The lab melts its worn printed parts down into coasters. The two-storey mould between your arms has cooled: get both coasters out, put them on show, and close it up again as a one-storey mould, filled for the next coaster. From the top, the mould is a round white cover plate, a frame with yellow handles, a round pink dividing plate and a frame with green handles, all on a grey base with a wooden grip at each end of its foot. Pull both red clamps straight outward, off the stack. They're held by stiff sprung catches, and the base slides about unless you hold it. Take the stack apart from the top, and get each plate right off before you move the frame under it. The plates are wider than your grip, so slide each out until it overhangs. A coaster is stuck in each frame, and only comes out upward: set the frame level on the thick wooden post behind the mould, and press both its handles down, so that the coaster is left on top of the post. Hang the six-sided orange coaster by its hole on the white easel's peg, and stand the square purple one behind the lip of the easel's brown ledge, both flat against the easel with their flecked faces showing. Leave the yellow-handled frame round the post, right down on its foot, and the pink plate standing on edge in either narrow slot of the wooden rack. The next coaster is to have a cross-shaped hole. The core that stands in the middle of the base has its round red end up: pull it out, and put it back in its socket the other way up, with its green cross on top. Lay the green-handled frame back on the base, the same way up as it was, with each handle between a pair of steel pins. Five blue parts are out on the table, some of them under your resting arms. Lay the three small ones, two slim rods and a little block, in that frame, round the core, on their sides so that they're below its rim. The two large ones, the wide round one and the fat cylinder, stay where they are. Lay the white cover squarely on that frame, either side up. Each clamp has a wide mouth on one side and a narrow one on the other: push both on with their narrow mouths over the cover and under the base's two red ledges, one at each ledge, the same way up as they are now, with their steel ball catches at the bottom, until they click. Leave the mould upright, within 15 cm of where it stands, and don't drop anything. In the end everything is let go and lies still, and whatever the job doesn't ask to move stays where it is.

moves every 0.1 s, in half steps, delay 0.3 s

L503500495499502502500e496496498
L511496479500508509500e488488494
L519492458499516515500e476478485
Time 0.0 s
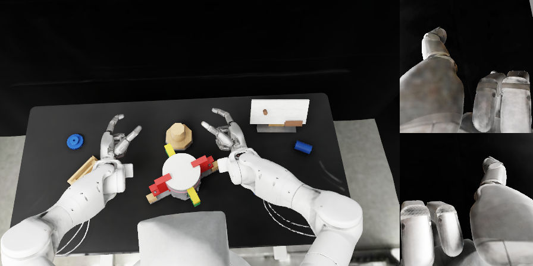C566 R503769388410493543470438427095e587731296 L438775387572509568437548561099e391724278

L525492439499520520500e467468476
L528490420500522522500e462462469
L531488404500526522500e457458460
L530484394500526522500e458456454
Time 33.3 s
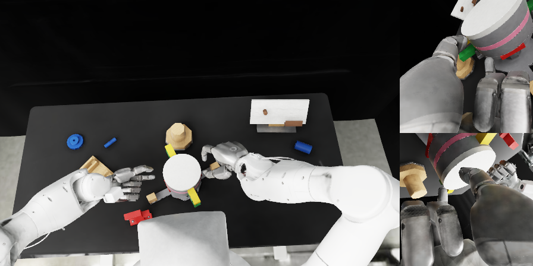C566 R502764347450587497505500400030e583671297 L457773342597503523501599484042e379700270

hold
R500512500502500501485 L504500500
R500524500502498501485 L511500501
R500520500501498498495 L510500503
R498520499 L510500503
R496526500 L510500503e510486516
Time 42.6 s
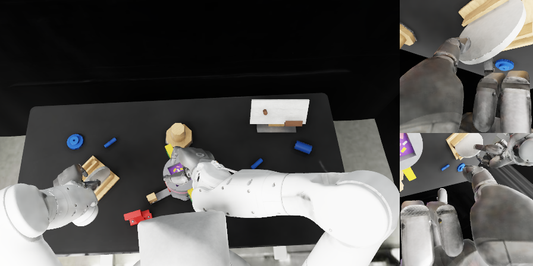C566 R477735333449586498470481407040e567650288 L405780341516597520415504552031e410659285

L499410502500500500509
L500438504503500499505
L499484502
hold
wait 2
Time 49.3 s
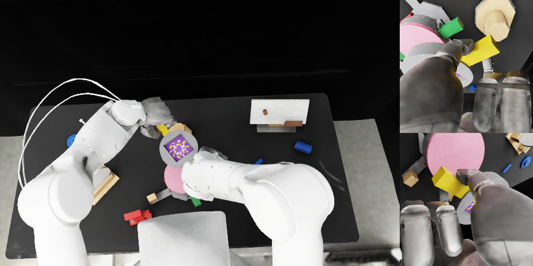C566 R493760345470595490430471435021e537649290 L466761379500600506567496574020e425675299

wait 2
R503506511500494500490 L495506504500494500490
R505510521500488500490 L492512507502488501490
R506514523500486500490 L490514506500486500490
R506514523500486500490 L489512508501486498490
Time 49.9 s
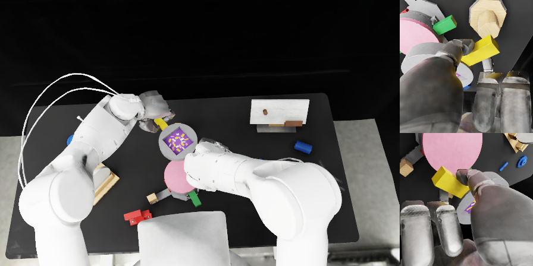C566 R494759349470595489432471432021e540650292 L465759382500600506564496577020e426676299

R506512523500486500490 L490512506501486498490
R506512523500486500490e519520521 L490512506500486500490e485510499
R506514523500486500490e520522522 L492514507500486500490e485512499
R506514523500486500490 L490514506500484500490
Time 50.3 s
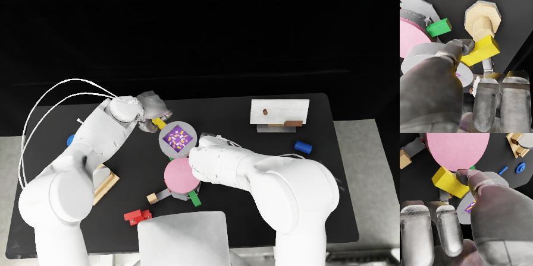C566 R495762354472595486441471425021e541653295 L463762383499600507555495584020e425677299

R504514522500486500490 L490514506500484500490
R503514524500486500490 L490514506501486498490
R503508513500492500490 L495508502500492500490
R503508513500492500490e518516514 L496506503500492500490
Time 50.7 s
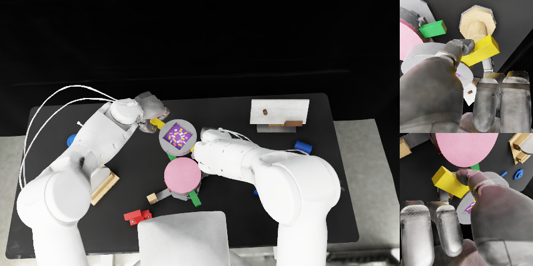C566 R496764359474595483449472419021e543657299 L461765385499600507545495589020e423678299

R504512522500488500490e520522517 L495510506500488500490
R506514523499486502490 L493514505500486500490
R504514522500486500490 L493514505501486498490
R503514524500486500490 L493514505502486501490
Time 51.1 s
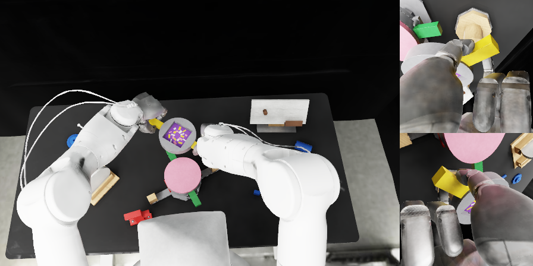C566 R497766363476595482455472415021e544660301 L460767386498600507539494592020e423679299

R502508514500492500490e516520513 L496508503502492501490
R502508514500492500490e520522513 L496508503500492500490
R502512521500488500490 L495510504500488500490
R503514524500486500490 L495512504500486500490
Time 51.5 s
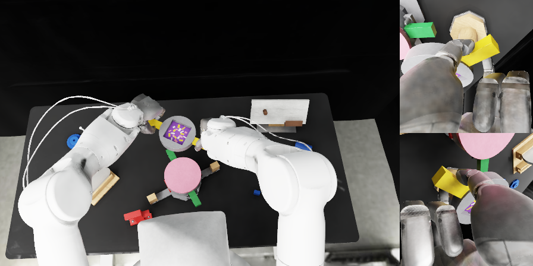C566 R497769367477595480463472411021e545664304 L458769387498600507530494595020e423680300

R503514524500486500490 L495514504501486498490
R503514524500488500490e512530515 L495514504501486498490
R502508514500492500490e517524511 L496508503500490500490
R502508514500492500490 L496508503500490500490
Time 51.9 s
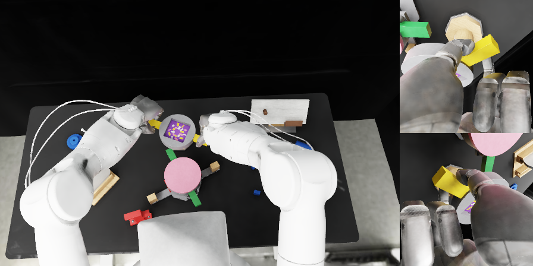C566 R498771373480595478473473408021e547670307 L457772388497600507519493598020e423682300

R502512521500488500490 L495510504500488500490
R502514523498486499490 L495514504500486500490
R502514523498486499490 L495514504500486500490
R500514522500486500490e504536513 L495514504502488501490
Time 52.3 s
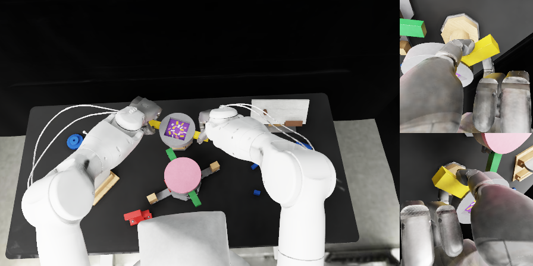C566 R498773376481596477479473406021e548674309 L456774388497600507512493599020e423683300

R501510516500490500490e511528510 L498508504502492501490
R502512514499492502490 L499508502500490500490
R501514521500488500490 L498512504500488500490
R500516522500488500490 L498516504500488500490
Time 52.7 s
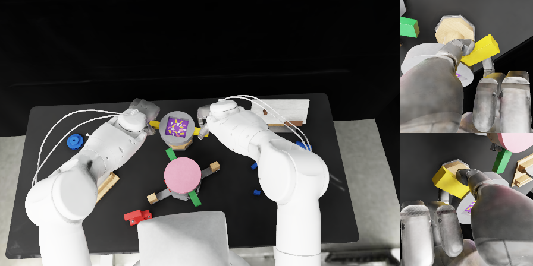C566 R498776381485596475489473404021e547681312 L456777389496600507503493600020e424685301

R498516521500488500490 L498514504500486500490e496518503
R500516522500486500490 L496514503501486498490e495518502
R499512515500490500490 L496512503501490498490
R498516508498494499490 L499516502
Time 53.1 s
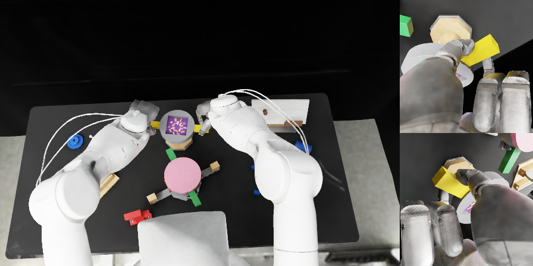C566 R499778386486596474497474404021e546687313 L455779390496600507494493600020e425687302

R499524506498494499490e502538505 L499522502500496500490
R499520502e507530504 L500518500
R502516501 L502516501
R500518500 L501516503
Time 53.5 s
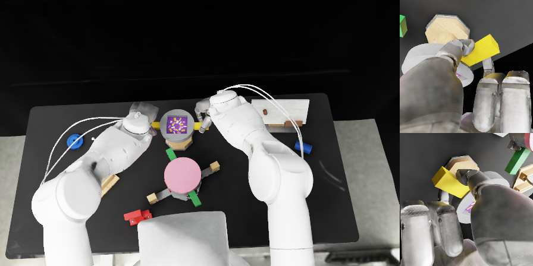C566 R498782390489596473504474404021e543694314 L455783390496600507487493599020e425690302

R499522497 L500520500
R501522498 L500522500
R500524500 L500524500
R498528499 L500526500
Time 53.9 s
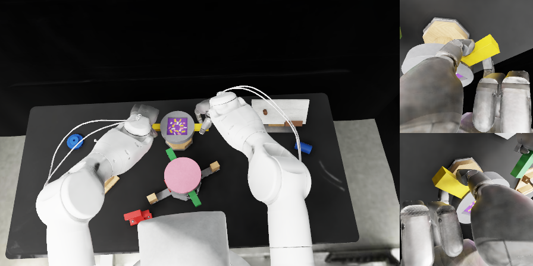C566 R498786390488596473504473404021e543699315 L455787390496600507487493599020e426694303

R499524497 L500524500
R501524498 L500524500e496526498
R500528500e503530499 L500526500e496528498
R499524497e505528498 L501524498
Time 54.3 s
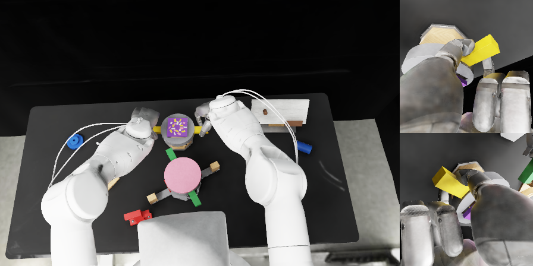C566 R498791390488596473504473404021e542704315 L455792390496600507487493599020e427698303

R501524498 L502522501
R500526500 L502524501
R499524497 L501524498
R501512498500500500521 L500512500502500501522
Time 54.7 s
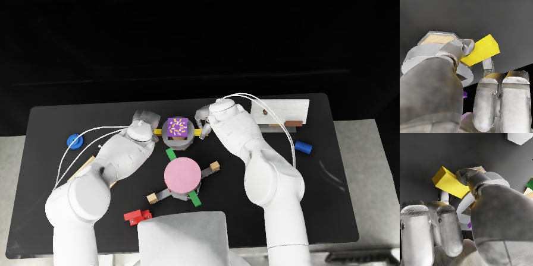C566 R498796390488596473504474404021e542709314 L455797390496600507487493599020e427703303

R501504498500500500521 L502502501502500501522
R501500498500500500515 L502500501500500500515
hold
hold
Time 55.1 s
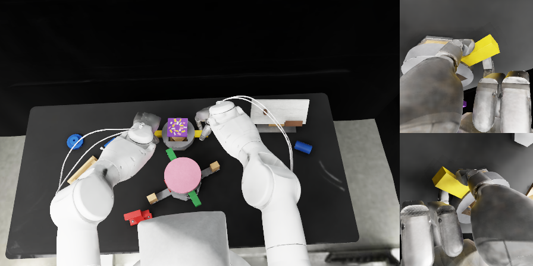C566 R498799390489596473504473404028e541712314 L455800390496600507486492599027e428705303

hold
hold
R500454500500500500540 L500474500
R500406500500500500540 L500448500
R478390507511502488528 L496436503
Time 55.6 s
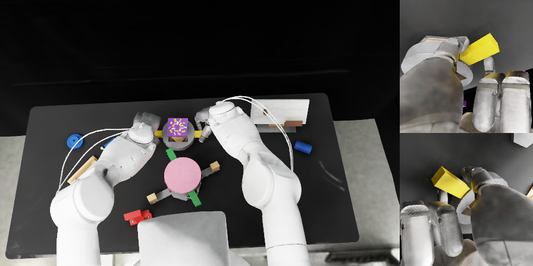C566 R498799390489596473504473404035e542708314 L455800390496600507486492599036e427703303

R455400504520502474514 L496436503
R440402499522502471507 L498422481491490491500
R443402498522502471500 L500408455482480482500
R467446499513500484500e482472491 L498442474490488488500
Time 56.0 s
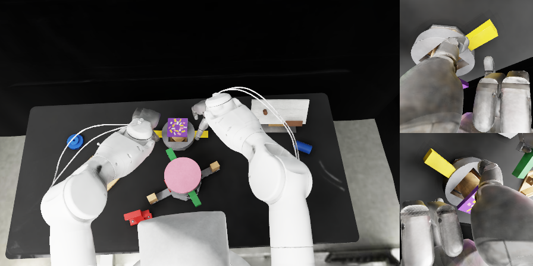C566 R495782390495597478501478403083e543696314 L455790390496600507487493599036e425696302

R489486499e504498500 L496482498
R503504499
hold
hold
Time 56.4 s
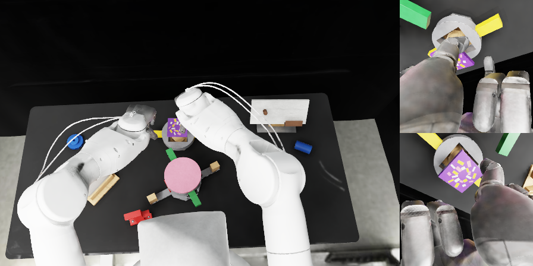C566 R486767390510599490498490401086e537685312 L455777385504600499478502598036e419685300

L497502496498498499500e500500500
L496508491495494497500e496502500
L491514482488488492500e490504497
L489522469483482485500e482506495
L486528461480478481500e479508494
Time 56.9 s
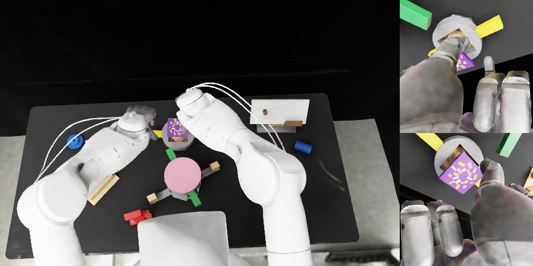C566 R487767390510599489498490401086e537685312 L455777384505600498477503597036e418686299

L486532452475474478500e475510492
L489532447472470476500e471512490
L490532441469466473500e468514488
L494530436466464469500e466514487
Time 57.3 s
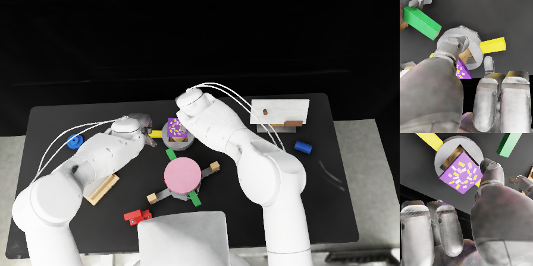C566 R487767390510599489498490401086e537685312 L453782377518597486465519592036e414687298

L498526434464464466500e465514484
L502520434462462465500e464514482
L506514436462462465500e463514481
L511506438463462463500e464514479
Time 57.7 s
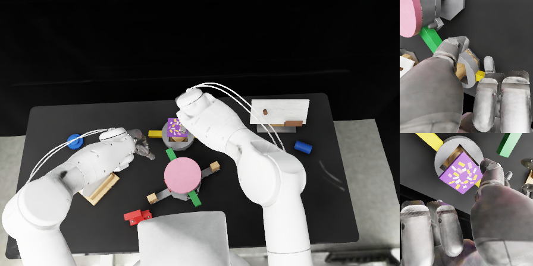C566 R487767390510599489498490401086e537685312 L452789364544585471451549572036e408690296

L513498444465462464500e464514477
L512492450465464464500e466514478
L513486457465466462500e469514477
L513482466469468464500e471514478
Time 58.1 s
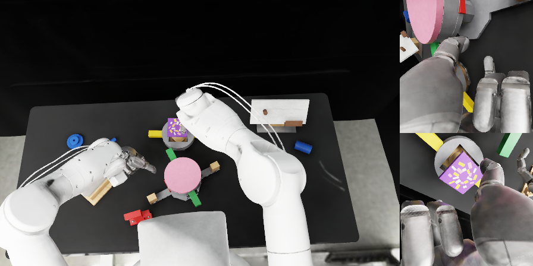C566 R487767390510599489498490401086e537685312 L454791350574560468453579539036e400693292

L509480473472470468500e473512477
L506478479475472469500e475510478
L506480485478474473500e479508480
L504482488481478477500e481508484
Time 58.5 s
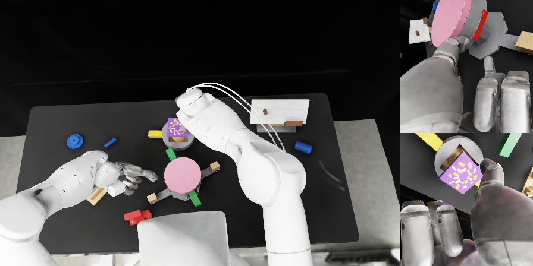C566 R487767390510599489498490401086e537685312 L457787342593529478472596507036e394695287

L502484492485484481500e487506486
L500486496489488486500e489504490
L499492497495492493500e494502495
Le498500499
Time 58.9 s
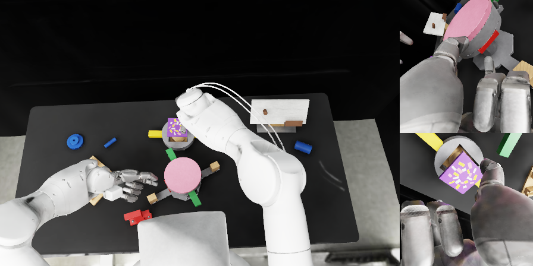C566 R487767390510599489498490401086e537685312 L459783338600506493493599487036e389697283

hold
hold
hold
hold
